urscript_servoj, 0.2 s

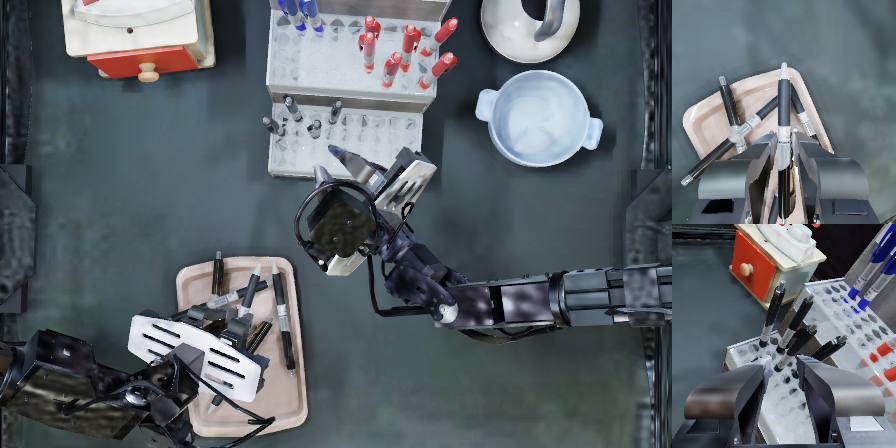R joints 9 12 27 -87 50 98, 83 2 144, 68 58 -44, 73 -58 36, 20. L joints -26 4 31 28 47 61, -92 107 77, 23 -31 -92, -31 -92 24, 9. Camera 1 1 852, 2 -1 -100, 1 -100 1
servoj([0.1529, 0.2119, 0.4636, -1.5102, 0.8772, 1.7034]) # right
rq_move(173) # right
servoj([-0.4533, 0.0739, 0.5486, 0.4897, 0.8129, 1.0591]) # left
rq_move(216) # left

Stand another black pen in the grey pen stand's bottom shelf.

servoj([0.1838, 0.1789, 0.4818, -1.4663, 0.8323, 1.5012]) # right
rq_move(174) # right
servoj([-0.4189, -0.0269, 0.6231, 0.5152, 0.7143, 0.9131]) # left
rq_move(255) # left
